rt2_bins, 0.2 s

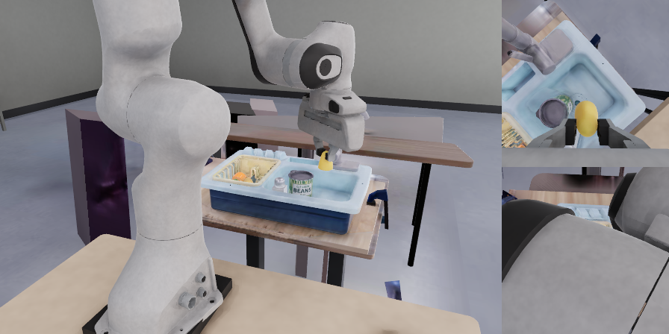R 365 -184 164, 0 1 -100, -66 -75 -1, 24. Camera -474 -352 467, 85 36 -37, 39 -92 -1

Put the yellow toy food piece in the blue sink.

0 128 126 111 128 128 127 191
